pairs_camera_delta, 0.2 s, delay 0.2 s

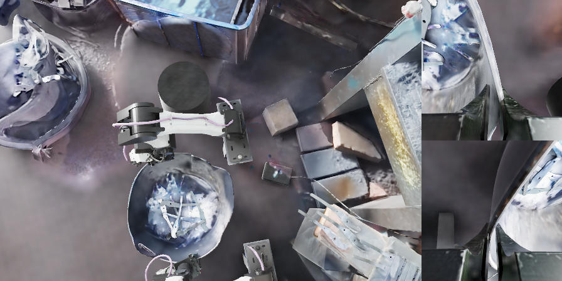R -60 449 1348, 0 -3 100, -43 -90 -3, 7. L -179 70 1395, -26 38 89, -32 -90 29, 11. Camera 1571, 0 -19 -98

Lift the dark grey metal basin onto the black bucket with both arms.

R: position x=-16 y=-1 z=-14 rotation rx=-0.7 ry=-2.0 rz=+2.9 grip=-7 | L: position x=-20 y=-7 z=-15 rotation rx=+1.2 ry=-2.8 rz=+1.6 grip=-11
